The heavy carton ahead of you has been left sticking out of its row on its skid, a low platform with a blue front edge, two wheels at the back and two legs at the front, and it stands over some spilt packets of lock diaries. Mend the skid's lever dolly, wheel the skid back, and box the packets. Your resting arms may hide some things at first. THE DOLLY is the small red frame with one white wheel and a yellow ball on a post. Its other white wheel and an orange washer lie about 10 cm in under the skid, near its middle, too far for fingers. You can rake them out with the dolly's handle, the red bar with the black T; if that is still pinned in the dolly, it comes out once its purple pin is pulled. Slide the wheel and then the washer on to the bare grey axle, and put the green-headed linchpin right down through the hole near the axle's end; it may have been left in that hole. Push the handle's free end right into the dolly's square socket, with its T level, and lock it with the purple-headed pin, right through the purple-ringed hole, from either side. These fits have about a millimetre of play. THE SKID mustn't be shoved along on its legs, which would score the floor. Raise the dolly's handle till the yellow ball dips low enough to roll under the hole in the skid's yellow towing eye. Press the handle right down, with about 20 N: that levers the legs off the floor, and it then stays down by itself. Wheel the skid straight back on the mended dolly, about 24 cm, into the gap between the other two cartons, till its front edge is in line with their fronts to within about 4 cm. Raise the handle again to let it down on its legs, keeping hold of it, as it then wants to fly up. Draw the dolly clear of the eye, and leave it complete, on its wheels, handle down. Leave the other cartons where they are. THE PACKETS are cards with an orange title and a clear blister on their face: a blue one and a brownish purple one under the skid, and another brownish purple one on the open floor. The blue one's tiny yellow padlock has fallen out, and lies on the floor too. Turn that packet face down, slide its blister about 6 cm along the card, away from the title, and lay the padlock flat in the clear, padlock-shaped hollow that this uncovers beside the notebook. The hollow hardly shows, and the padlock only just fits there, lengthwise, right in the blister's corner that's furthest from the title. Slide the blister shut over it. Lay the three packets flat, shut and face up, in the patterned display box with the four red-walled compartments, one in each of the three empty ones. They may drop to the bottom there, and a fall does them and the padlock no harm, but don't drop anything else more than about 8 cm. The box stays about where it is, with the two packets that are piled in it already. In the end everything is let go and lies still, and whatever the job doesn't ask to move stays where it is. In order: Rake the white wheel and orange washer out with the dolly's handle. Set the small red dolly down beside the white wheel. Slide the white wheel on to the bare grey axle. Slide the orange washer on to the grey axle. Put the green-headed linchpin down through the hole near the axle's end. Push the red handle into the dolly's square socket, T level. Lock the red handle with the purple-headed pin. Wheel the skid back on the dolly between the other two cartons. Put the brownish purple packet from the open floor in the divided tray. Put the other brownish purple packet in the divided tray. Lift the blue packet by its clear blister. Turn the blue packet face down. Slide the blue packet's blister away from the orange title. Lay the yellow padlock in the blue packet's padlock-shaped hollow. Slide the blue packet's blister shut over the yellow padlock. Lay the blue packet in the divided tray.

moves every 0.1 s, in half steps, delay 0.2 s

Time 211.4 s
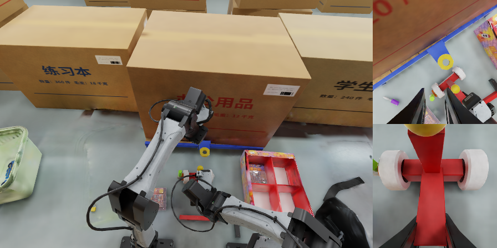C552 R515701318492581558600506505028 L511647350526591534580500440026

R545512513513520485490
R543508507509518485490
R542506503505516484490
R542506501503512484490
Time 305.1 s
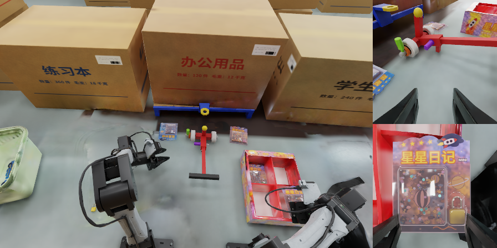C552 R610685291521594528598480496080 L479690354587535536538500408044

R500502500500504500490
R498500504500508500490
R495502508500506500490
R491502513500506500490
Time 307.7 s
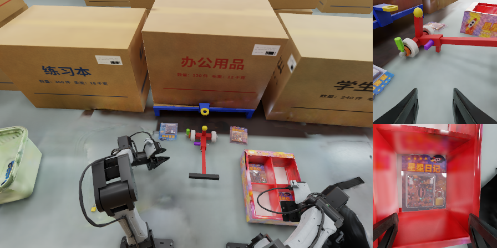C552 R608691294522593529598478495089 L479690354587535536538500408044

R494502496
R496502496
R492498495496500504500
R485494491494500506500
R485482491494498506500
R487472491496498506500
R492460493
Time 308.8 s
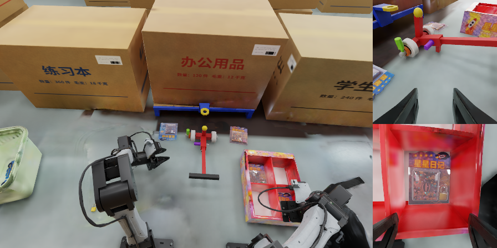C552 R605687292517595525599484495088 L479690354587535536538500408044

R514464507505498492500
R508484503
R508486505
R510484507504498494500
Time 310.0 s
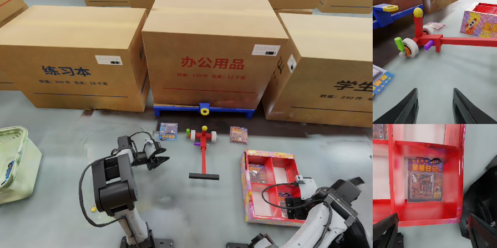C552 R606680294520594527598480496088 L479690354587535536538500408044

hold
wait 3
R488500525502510506510 L494502524494486502540
R475498550507520510510 L489502551488472503540
R471494574509522511506 L490504561486466505534
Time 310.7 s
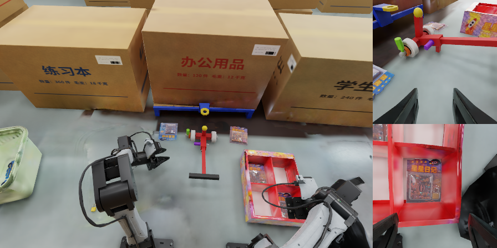C552 R606679294521594528598480495092 L479690355586535537539500408063

R479492580509528511500 L494500563488466507515
R489492581507530510500 L494496561493466508508
R498494562505528508500 L493494549497472508500
R498496564504524506500 L491494549497470508500
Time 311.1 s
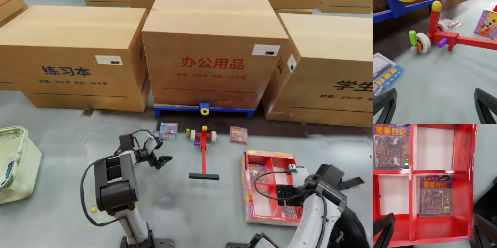C552 R600678308516594532599486491098 L479692363580539546552493415097

R498496568504520504500 L489494553497468510500
R493496583504514502500 L490496557495466510500
R498496568504512500500 L491494549497470510500
R498500568504514500500 L487494553497468510500
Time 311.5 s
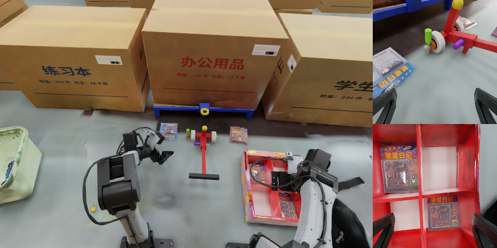C552 R598677319514593533599490486098 L479694369572544553562491422097

R497502572504514502500 L486494559497466510500
R492506587504512502500 L486494567497464510500
R496506570504512500500 L486492561499470510500
R496508568504512500500 L484496563499470510500
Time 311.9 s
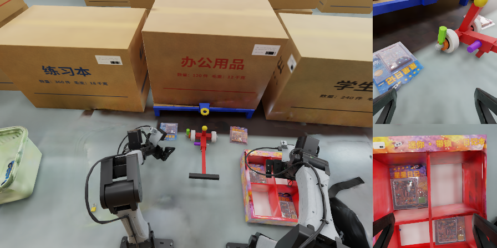C552 R595677331512593535599493485098 L479694374563550559572490431097

R495508572504512500500 L482502561495466510500
R490512587506512500500 L484506567493464510500
R493514573504510500500 L486502557497470508500
R490518569504512500500 L484504557495468508500
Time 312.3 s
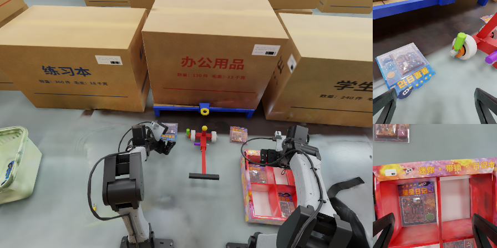C552 R593678343511592537598495483098 L478695382553555564580491441097

R489518573504512500500 L481506555493466508500
R483522585506512500500 L484506563493464510500
R486522569504510500500 L487504551495470508500
R486528565504510500500 L485506551493468508500
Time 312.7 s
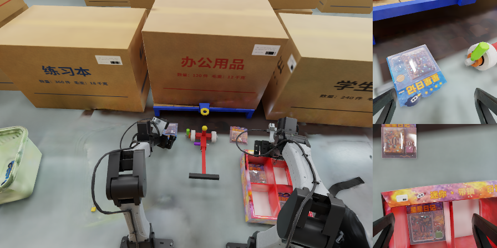C552 R589680354510592539598497482098 L478695389543559568587492452097

R482532567502508500500 L483508553491466511500
R475538580502506500500 L484508561491462511500
R480534561 L487506549495470508500
R480536557502506498500 L483510545493468508500
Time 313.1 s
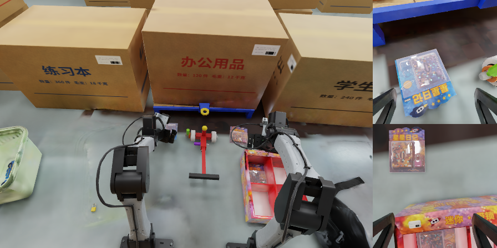C552 R585684364508591540598500481098 L478696396532564570593493464097

R478538560502506498500 L481512547491464511500
R475542572 L481510555491462511500
R478540558 L487506545495468508500
R483538547500506498500 L486506539495472508500
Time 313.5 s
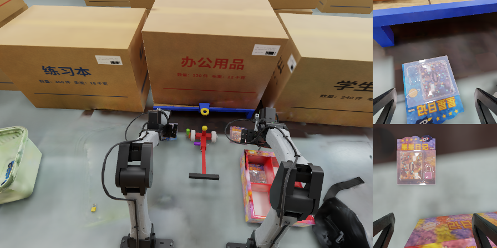C552 R580689374507591541598501482098 L477697403521568570597495476097

R489532541500506498500 L486506535497476508500
R491528543500506496500 L488504537499478508500
R490530537500506496500 L492502533498482506500
R490530527498506496500 L492502529500484506500
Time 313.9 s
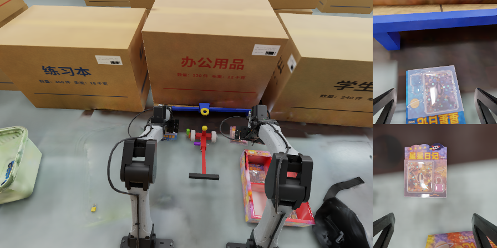C552 R577692381506591542598502482098 L477697408513570570599497485097

R493528520498506496500 L492500527500486506500
R495526520498506496500 L491500523500488506500
R497526520498506496500 L493500522500488506500
R497526518498506496500 L495500522502488506500
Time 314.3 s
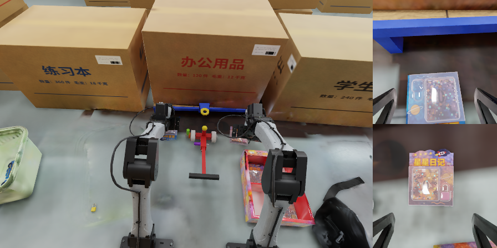C552 R575694384505591542598502483098 L477698411509572569599498489097

R495528518498504496500 L497502522502488504500
R497526512498504496500 L495502520502490504500
R501524510498504496500 L495502516502492504500
R502520506498506496500 L493500514504492504500
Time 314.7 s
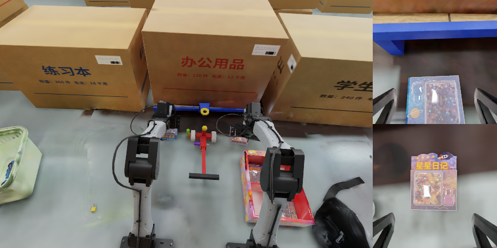C552 R574695386505591542598503483098 L478698412507572569600498492097

R502520506498506496500 L493498514504494504500
R502520506498506496500 L493498514504494504500
R502520506498506496500 L495498514504494504500
R502518504498504496500 L495498512504494504500
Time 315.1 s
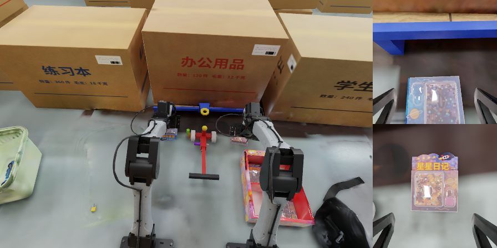C552 R574696386505591542598503482098 L477698413506572569600499492097

R502510502 L499498508
R502502502 L500496506
L500494506
L500494506
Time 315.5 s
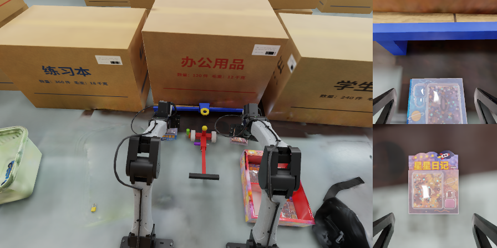C552 R574698387507591541598501481098 L477698413503572569600500495097

L500496504
hold
hold
hold
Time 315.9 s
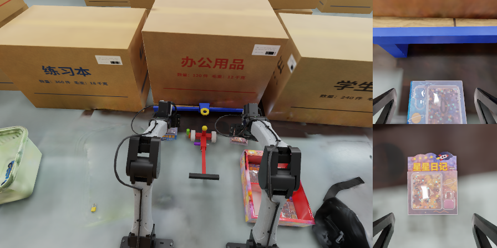C552 R574698387508591541598501480098 L477697414503571570600501495097

hold
R501510508504500500500 L502510504504502500500
R499520518506500500500 L505516508506502498500
R499538516 L504536502
R498554506 L503552492
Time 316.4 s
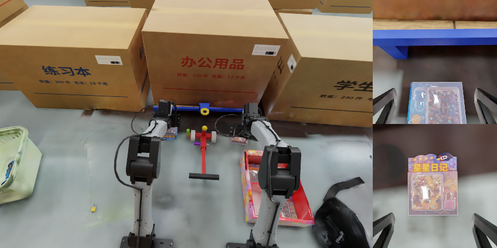C552 R574698388508590542598501480098 L477697415503570571600500495097

R500556496496500500500 L503562484494502500500
R499548492 L503552484494502500500
R499540492 L503542488
R501536488 L503536488496502500500
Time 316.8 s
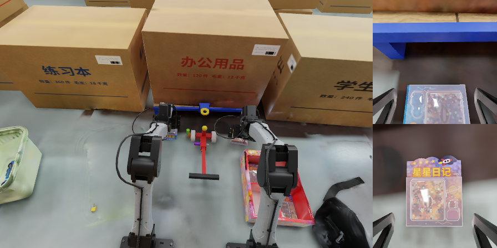C552 R574704390508590544598501480098 L477703415503569572600500495097

R499536484 L503536488
R499538484494500500500 L503538484494502500500
R499538486494500500500 L503540482492502501500
R499538486494500500500 L503540482492502501500
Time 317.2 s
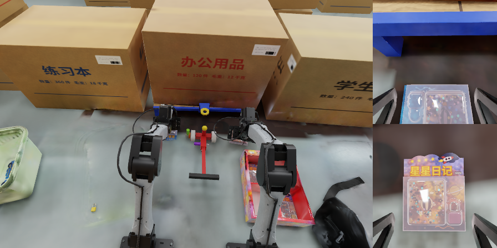C552 R574706390508589544598501480098 L477706416503569573600500495097

R499538484492500501500 L503538482492502501500
R499532482492500501500 L503532482494502500500
R499526484494500500500 L503528484494502500500
R499520484 L503524484494502500500
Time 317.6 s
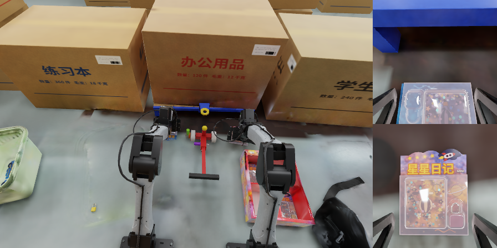C552 R574709390508590543598501480098 L477708415503569572600500495097

R499518484 L501522486494502500500
R499518484 L501520484494502500500
R501518484 L503520484494502500500
R499514486 L501518486
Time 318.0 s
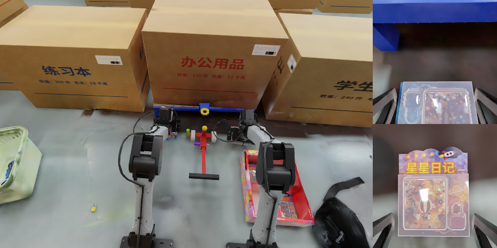C552 R574710390508590543598501480098 L477709415503569572600500495097

R499508492 L501512490
L502506496
L502502498
hold
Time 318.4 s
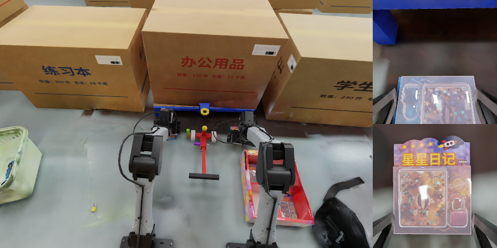C552 R574712388508591541598501480098 L477711414503571570600501495097

hold
R500498500500500500460 L500502498500500500460
R500498500500500500460 L500502498500500500460
R500498500500500500460 L500502498500500500460
R500498500500500500460 L500500498500500500460
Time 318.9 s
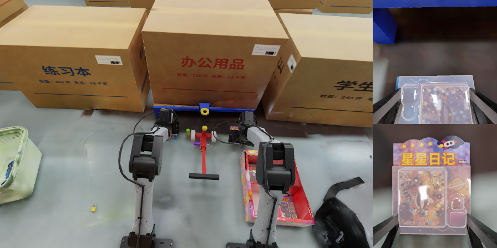C552 R574712388508591541598501480081 L477711413503571570600501495081

R500498500500500500460 L500500500500500500460
R499490488494498500490 L499496492496500500490
R498480476488496499490 L499492486492500501490
R510448461488494497490 L499470490494500500490
R521414449488492495490 L499448492
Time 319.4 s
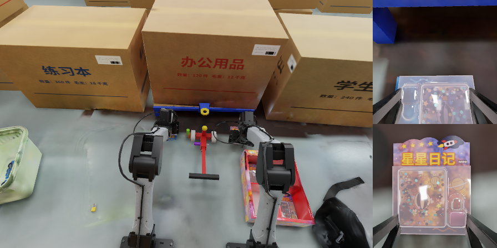C552 R574712388508591541598500480080 L477711413503571570600501495080

R532398436490490495490 L500446494496500500490
R538390435494490492490 L500446498500500500490
R544396433495490492490 L500444506
R531432446496490494490 L501444510508500499490
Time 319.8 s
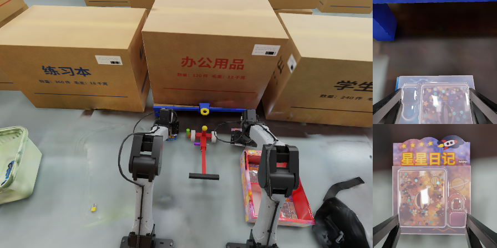C552 R576702381508593535599498483080 L477711412503573568600501495080

R526442442494490496490 L501444510508500499490
R528442438492490497490 L501444510508500499490
R532428430494490496490 L501444510508500499490
R525432448498492496490 L501444510508500499490
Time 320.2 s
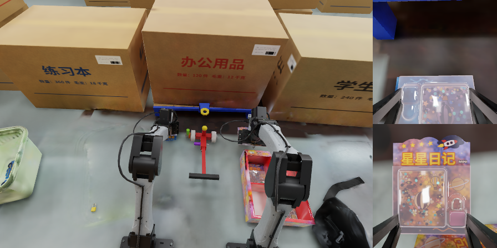C552 R580695374509594534599495486080 L477711412503574568600501495080

R525430446500490496490 L501444510508500499490
R526436442498490494490 L501446512510500499490
R534432432496488494490 L501448516510500499490
R543430425498488494490 L501462516510500499490
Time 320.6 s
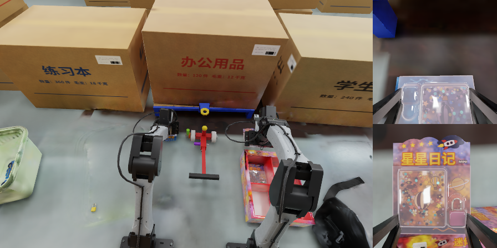C552 R585686366511594532599492489080 L477709411503574567600501495080

R547434421499488492490 L501482510
R543444421499486492490
R541460419499488492490 L500508500
R543472421499488492490 L500508500
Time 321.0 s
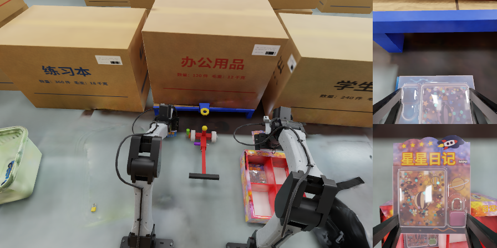C552 R593677356514594532599488491080 L477703413503571570600500495080

R543480423500490494490 L500508500
R541488425500490494490 L500508500
R539496425500492494490 L500508500
R536502430500492494490 L500510498
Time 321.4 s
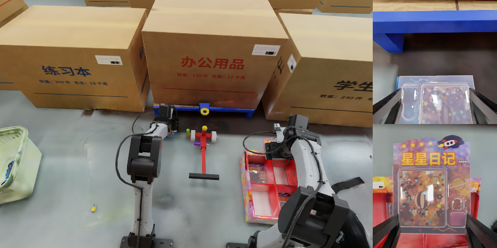C552 R602676343517594530598484493080 L477703413503571570600500495080

R527496452504492496490 L500510498
R524492464506492496490 L500510496
R518490471506492496490 L500512496
R518492469506494498490 L500512496
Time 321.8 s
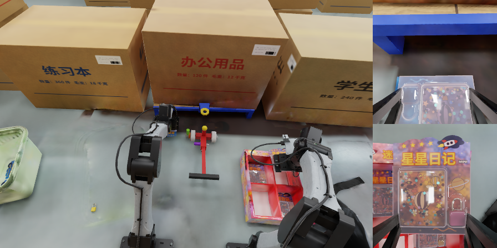C552 R607678333519594527598482494080 L477702414503570571600500495080

R514490473506494498490 L500512496
R513490479506494498490 L500512496
R507488484506494498490 L500512496
R507488486506494498490 L500510496
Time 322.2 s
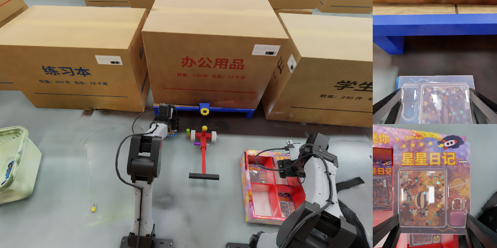C552 R610680328519595526598482494080 L477702414503570571600500495080

R507488486506496498490 L500508498
R507488486506496498490 L500508498
R505488488506496498490 L500506498
R503488492506496500490 L500506498
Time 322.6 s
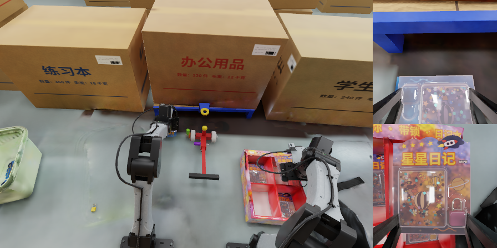C552 R612681325520595525598481494080 L477703413503571571600500495080

R502486496506496500490 L500506500
R500486500508496499490 L500504500
R498484500508496499490 L500504500
R496484500508496499490 L500504500
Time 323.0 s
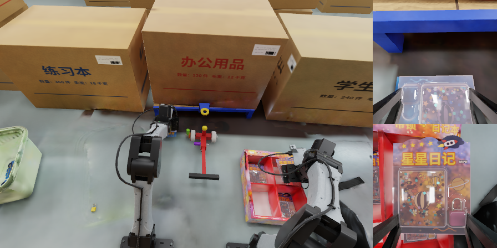C552 R612681324520595525598480494080 L477703413503571571600501495080

R498484500506498500490 L500504500
R498486500 L500504500
R498494500
hold
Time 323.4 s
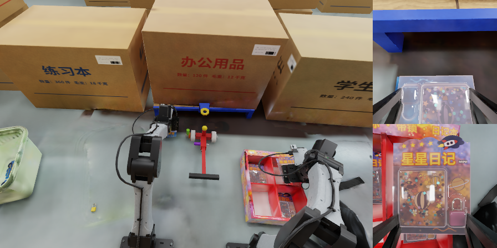C552 R612680324520594527598480495080 L477704413503571570600501495080

hold
hold
hold
R502502504502500498490
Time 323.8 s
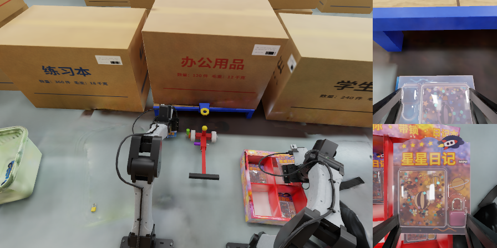C552 R612679324520594528598481495080 L477704413503571570600501495080

R505504510504502496490
R503516510
R503528508
R500536504500502498490
R498536504498502498490
R498526504
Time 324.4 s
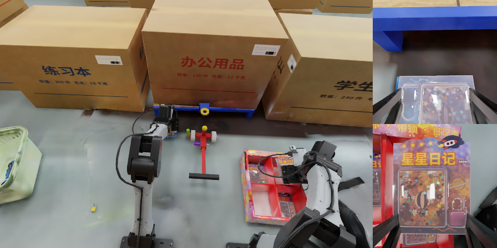C552 R612682324520594529598480495080 L477704413503571570600501495080

R496518502496502500490
R498512504498504500490
R499510508498508500490
R495510514498506498490
